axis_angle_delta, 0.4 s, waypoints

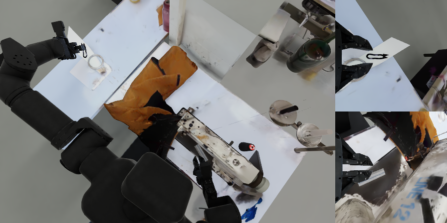R 233 -133 40, 39 46 -80, 77 -64 0, 14. L 257 796 95, 29 41 -87, 82 -58 0, 41. Camera 169 36 1076, 15 12 -98, 65 -76 0

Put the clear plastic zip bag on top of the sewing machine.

right position: 0.7 0.7 -1.3; rotation: 0.59 0.68 -0.44 0.7; gripper: 1.4
left position: 0.0 0.0 0.0; rotation: -0.61 -0.57 -0.55 0.3; gripper: 4.2
